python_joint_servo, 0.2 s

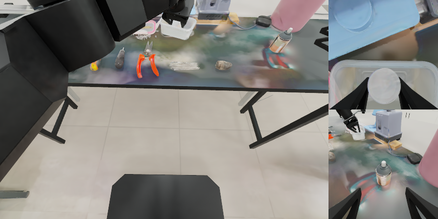R joints -67 62 73 -41 -54 71 -13, 636 -457 92, 59 73 -34, 78 -63 0, 69. L joints 76 4 -76 35 71 16 -65, 782 -25 31, 35 -13 -93, -36 -93 0, 44. Torso joints 120. Base. Camera 219 24 363, 49 -1 -87, 1 -100 2
right.servo_j([-1.177, 1.084, 1.269, -0.707, -0.948, 1.244, -0.222])
right.gripper.move(0.069)
left.servo_j([1.333, 0.062, -1.326, 0.618, 1.233, 0.285, -1.137])
left.gripper.move(0.044)
torso.move(0.120)
base.move(0.000, 0.000, 0.000)

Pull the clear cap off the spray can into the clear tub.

right.gripper.move(0.070)
left.gripper.move(0.059)
